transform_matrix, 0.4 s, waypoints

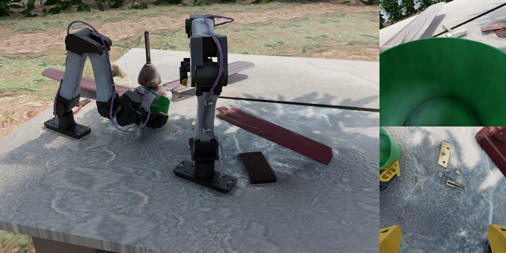R 217 -157 220, 29 21 -93, 58 -82 -1, 75. L 227 38 62, 98 -11 -18, -15 -96 -25, 91. Camera -837 -781 711, 74 47 -48, 53 -85 -1
right matrix: 0.762 0.579 0.292 0.217 0.538 -0.816 0.213 -0.157 0.362 -0.006 -0.932 0.220; gripper: 0.075
left matrix: 0.149 -0.154 0.977 0.227 -0.276 -0.955 -0.108 0.038 0.950 -0.253 -0.184 0.062; gripper: 0.091

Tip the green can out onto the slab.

right matrix: 0.768 0.532 0.356 0.223 0.480 -0.846 0.230 -0.169 0.424 -0.005 -0.906 0.199; gripper: 0.065
left matrix: 0.140 -0.178 0.974 0.219 -0.040 -0.984 -0.174 0.039 0.989 -0.014 -0.144 0.042; gripper: 0.050
